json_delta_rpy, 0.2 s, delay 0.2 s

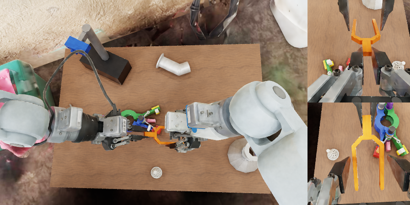R 261 -151 223, -2 58 -82, 100 4 0, 55. L 259 -96 236, 2 -74 -68, -100 -4 1, 12. Camera 147 -199 967, 26 11 -96, 3 -99 -11

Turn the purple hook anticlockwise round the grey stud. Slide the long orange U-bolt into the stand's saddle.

{"right": {"position": {"x": 0.8, "y": -5.6, "z": 7.4}, "rotation": {"roll": -0.1, "pitch": 0.1, "yaw": 0.0}, "grip": 0.53}, "left": {"grip": 0.00}}
